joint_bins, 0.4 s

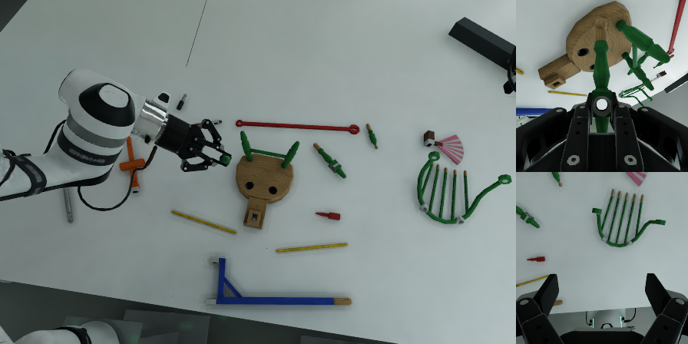R joints 0 -3 -2 -92 -1 89 4, 539 -419 391, -3 -1 -100, -8 -100 2, 87. L joints -33 -2 17 -136 -68 124 -26, 466 133 154, 0 -79 -61, 86 -31 40, 23. Camera 140 8 756, 45 5 -89, 14 -99 1

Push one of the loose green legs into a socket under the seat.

128 128 128 128 128 128 128 254 138 146 133 120 89 73 157 0
